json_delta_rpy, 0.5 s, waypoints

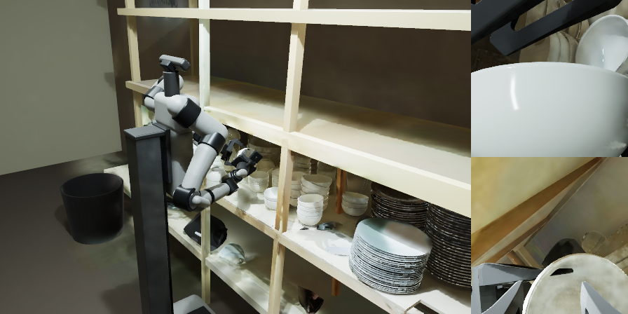R 351 -7 268, 71 61 35, 66 -39 -65, 35. L 368 46 229, 54 -77 -34, -53 1 -85, 88. Camera -761 -1414 906, 56 75 -34, 80 -60 0

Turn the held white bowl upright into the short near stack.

{"right": {"position": {"x": 1.1, "y": 31.6, "z": 0.0}, "rotation": {"roll": -0.4, "pitch": -0.1, "yaw": -0.2}, "grip": 0.36}, "left": {"position": {"x": 3.2, "y": -2.4, "z": 4.0}, "rotation": {"roll": -0.1, "pitch": -0.4, "yaw": -0.1}, "grip": 0.52}}
